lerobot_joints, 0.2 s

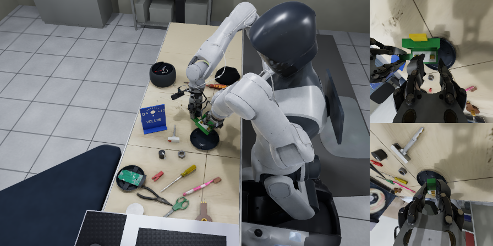R joints 54 -66 -57 -109 115 35 17, 373 -88 93, 1 32 -95, -46 -84 -29, 21. L joints -61 -87 42 -124 3 -9 -19, 282 -38 104, 18 -31 -93, -81 49 -32, 31. Camera 291 835 1122, 9 -64 -76, -99 -15 1
{"right_j1.pos": 54.4, "right_j2.pos": -66.2, "right_j3.pos": -57.4, "right_j4.pos": -108.7, "right_j5.pos": 114.8, "right_j6.pos": 35.0, "right_j7.pos": 17.4, "right_grip.pos": 17, "left_j1.pos": -61.1, "left_j2.pos": -87.0, "left_j3.pos": 41.9, "left_j4.pos": -123.7, "left_j5.pos": 2.6, "left_j6.pos": -9.0, "left_j7.pos": -19.0, "left_grip.pos": 25}

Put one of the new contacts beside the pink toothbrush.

{"right_j1.pos": 54.4, "right_j2.pos": -66.2, "right_j3.pos": -57.4, "right_j4.pos": -108.7, "right_j5.pos": 114.8, "right_j6.pos": 35.0, "right_j7.pos": 17.4, "right_grip.pos": 0, "left_j1.pos": -60.0, "left_j2.pos": -88.5, "left_j3.pos": 42.1, "left_j4.pos": -123.0, "left_j5.pos": 2.5, "left_j6.pos": -7.6, "left_j7.pos": -19.3, "left_grip.pos": 25}
